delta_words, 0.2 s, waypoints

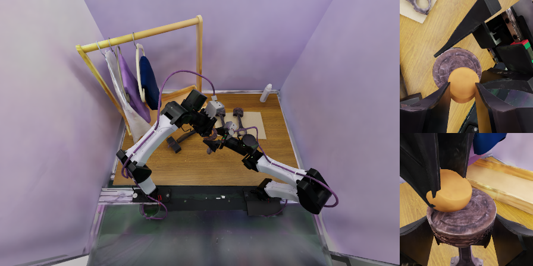R 45 726 391, -88 -8 48, 47 2 88, 71. L 40 674 382, 64 75 17, 47 -22 -85, 30. Camera 976, 0 87 49, 100 0 0

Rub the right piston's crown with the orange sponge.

R right 1 up 2 tipaway 0 close 40 L left 3 up 13 near 5 tipaway 1 tipright 1 close 30
